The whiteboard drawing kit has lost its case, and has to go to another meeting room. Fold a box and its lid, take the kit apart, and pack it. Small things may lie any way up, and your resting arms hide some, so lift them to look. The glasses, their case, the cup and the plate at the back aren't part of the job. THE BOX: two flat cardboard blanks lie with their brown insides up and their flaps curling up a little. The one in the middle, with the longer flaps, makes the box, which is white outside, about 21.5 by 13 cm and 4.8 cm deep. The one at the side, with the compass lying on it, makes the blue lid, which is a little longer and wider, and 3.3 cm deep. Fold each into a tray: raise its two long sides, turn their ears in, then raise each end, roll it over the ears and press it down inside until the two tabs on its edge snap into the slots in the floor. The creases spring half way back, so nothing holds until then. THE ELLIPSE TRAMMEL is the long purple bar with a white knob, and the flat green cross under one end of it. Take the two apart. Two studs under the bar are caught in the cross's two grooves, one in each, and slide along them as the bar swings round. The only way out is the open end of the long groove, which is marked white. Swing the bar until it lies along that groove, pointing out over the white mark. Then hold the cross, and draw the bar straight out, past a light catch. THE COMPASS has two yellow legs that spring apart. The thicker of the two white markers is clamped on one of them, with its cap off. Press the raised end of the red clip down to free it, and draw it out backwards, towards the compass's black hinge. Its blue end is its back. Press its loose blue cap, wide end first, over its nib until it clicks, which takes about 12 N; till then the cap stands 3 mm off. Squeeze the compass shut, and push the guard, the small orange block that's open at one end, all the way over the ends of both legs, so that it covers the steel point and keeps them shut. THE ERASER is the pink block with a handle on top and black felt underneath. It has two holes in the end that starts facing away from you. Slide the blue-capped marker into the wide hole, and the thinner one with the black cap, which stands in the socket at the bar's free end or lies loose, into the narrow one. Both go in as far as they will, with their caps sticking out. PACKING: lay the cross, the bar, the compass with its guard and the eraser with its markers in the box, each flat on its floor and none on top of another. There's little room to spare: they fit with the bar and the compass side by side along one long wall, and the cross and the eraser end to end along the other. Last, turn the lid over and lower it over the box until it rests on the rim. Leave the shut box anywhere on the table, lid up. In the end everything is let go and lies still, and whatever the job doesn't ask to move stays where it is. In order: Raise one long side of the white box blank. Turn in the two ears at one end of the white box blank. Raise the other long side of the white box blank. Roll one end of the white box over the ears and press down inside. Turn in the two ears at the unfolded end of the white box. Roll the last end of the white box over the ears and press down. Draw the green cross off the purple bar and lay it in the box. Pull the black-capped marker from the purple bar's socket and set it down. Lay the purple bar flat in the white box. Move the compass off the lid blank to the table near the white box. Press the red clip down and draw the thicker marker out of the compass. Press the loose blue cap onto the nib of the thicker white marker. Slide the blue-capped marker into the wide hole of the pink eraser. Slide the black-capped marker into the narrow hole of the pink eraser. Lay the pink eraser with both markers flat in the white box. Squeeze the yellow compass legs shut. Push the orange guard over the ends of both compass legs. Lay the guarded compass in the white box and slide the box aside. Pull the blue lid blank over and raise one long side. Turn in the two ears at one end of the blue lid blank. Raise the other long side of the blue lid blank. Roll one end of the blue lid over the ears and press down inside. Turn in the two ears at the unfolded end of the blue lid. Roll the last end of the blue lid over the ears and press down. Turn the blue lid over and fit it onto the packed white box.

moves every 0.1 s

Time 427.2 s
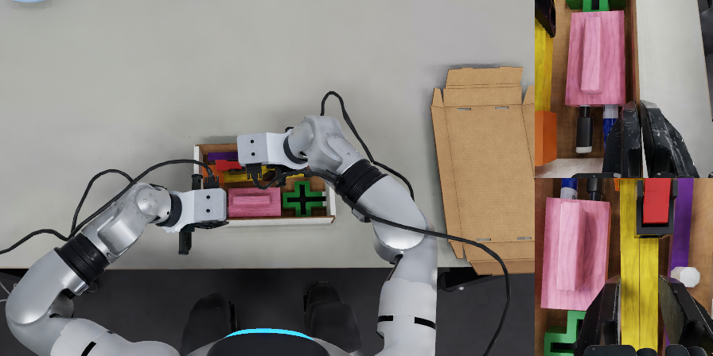C573 R498724322454589496491500600025e541670286 L483724302565576503502502400002e427678264

R500508501501500494490
R500507501501500494490
R501507502501500496490
R502508502
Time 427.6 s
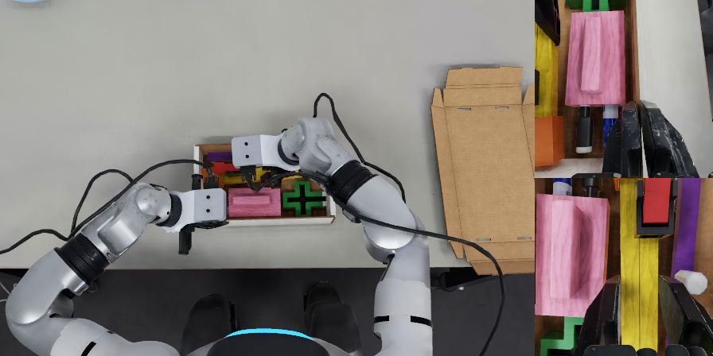C573 R497726322459591497491500600025e539671286 L483724302565576503502502400002e427678264

R502509501
R502507500
R501507500
R500509500
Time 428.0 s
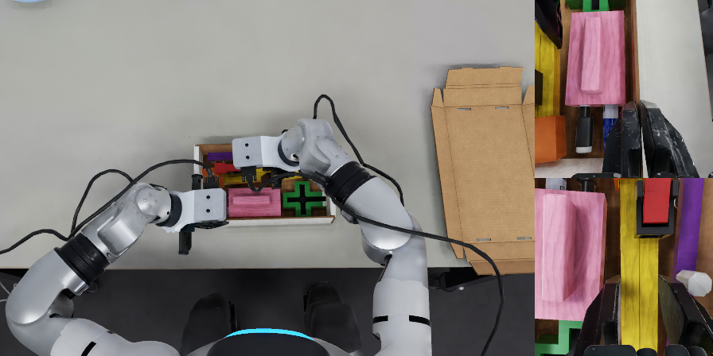C573 R497728322459591497491499600025e538672286 L483724302565576503502502400002e427678264

R500511500
R501508501
R502505501
R502503500
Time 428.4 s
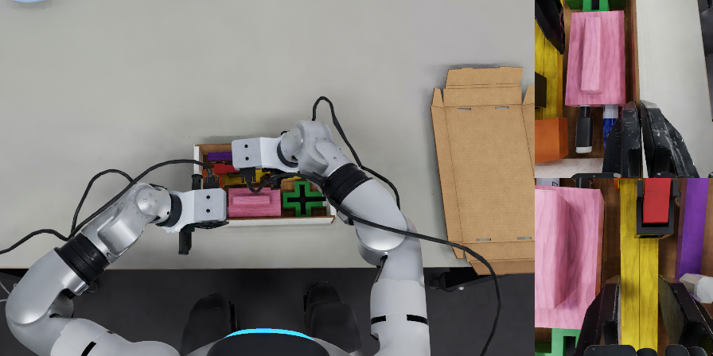C573 R497730322459591497491499600025e537673285 L483724302565576503502502400002e427678264

R502503499
R501502499
R501502499
R502502499
R502502499
R502502499
R502503500
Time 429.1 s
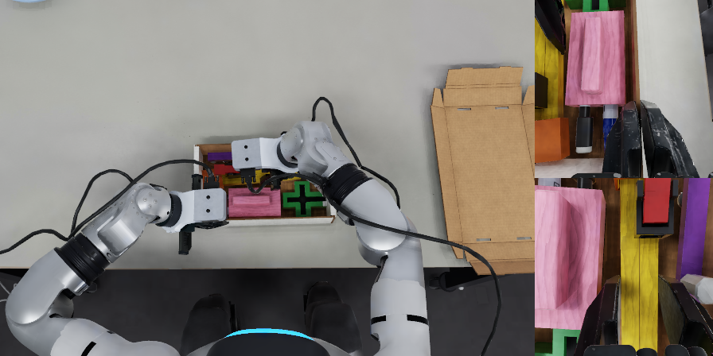C573 R497730322459591497491499600025e537673285 L483724302565576503502502400002e427678264

R502502500
R502502500
R502502499
R502502499
R502502500
R502502500
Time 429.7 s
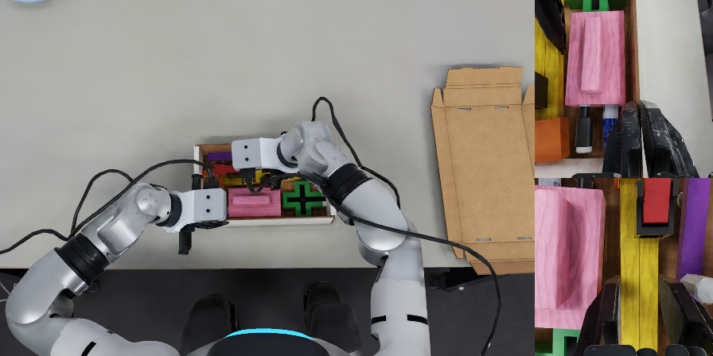C573 R497730322459591497491499600025e537673285 L483724302565576503502502400002e427678264

R502503500
R501502499
R502502499
R501502499
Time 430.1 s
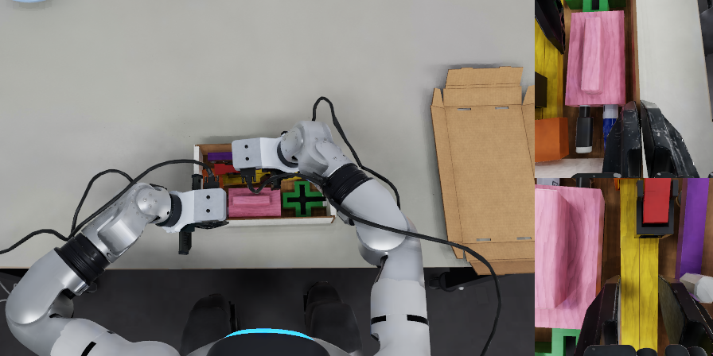C573 R497730322459591497491499600025e537673285 L483724302565576503502502400002e427678264

R502502499
R502503500
R501503499
R502502500
R502502499
